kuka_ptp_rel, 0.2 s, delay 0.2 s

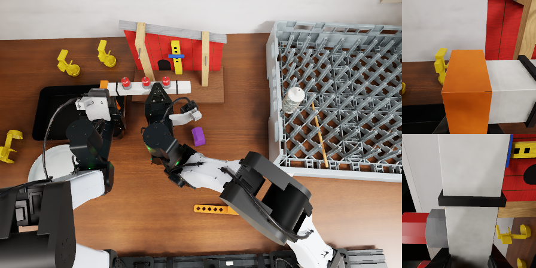R joints 53 128 75 53 48 92, 440 127 175, 100 10 -1, -1 4 -100, 24. L joints 4 98 29 60 6 2, 440 261 147, 98 -4 -17, -4 -100 -1, 20. Camera 70 27 792, 36 -1 -93, -4 -100 0

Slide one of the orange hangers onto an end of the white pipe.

R: PTP_REL {A1 -0.04, A2 0.07, A3 -0.05, A4 0.11, A5 -0.03, A6 0.01}
R: GRIP(11.9)
L: PTP_REL {A1 -0.76, A2 0.09, A3 0.04, A4 0.02, A5 -0.08, A6 -0.52}
L: GRIP(8.0)
